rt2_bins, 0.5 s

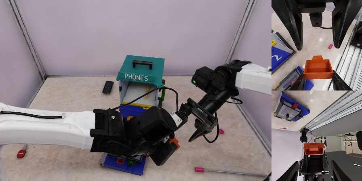R 157 -140 216, -44 71 -55, -84 -55 -3, 61. L 126 -87 199, 42 -60 -68, -84 -54 -4, 50. Camera -174 19 664, 76 -2 -65, -2 -100 0

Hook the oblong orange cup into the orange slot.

0 128 128 128 128 128 128 86 133 171 100 159 164 176 230
